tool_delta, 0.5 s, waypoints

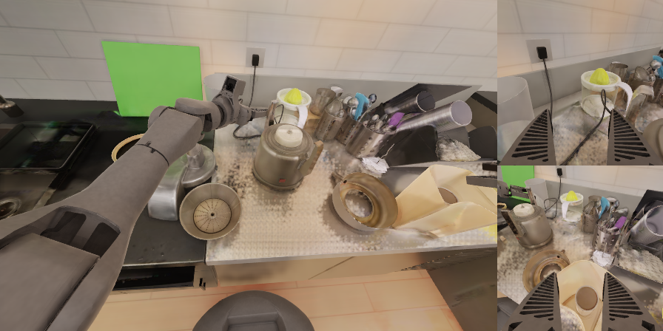R 585 304 266, -34 71 62, 87 0 49, 83. L 47 382 610, 47 38 79, 86 0 -51, 103. Camera 563, 6 76 64, 100 -7 0

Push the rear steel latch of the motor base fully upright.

R500500500500500500502 L500499500500500500502
